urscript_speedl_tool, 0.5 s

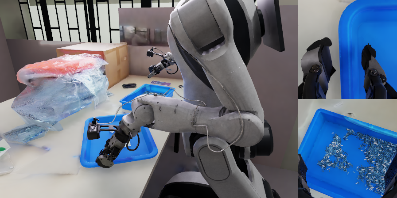R -3 339 1190, -79 60 6, 9 2 100, 120. L -173 492 590, -63 76 -13, -20 0 98, 42. Camera 534, 0 39 92, 100 0 0

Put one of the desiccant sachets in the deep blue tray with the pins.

speedl(in_tool([0.000, 0.000, 0.000, 0.00, 0.00, 0.00]), a=5) # right
rq_move(0) # right
speedl(in_tool([0.090, 0.001, -0.108, -0.01, -0.02, -0.01]), a=5) # left
rq_move(147) # left
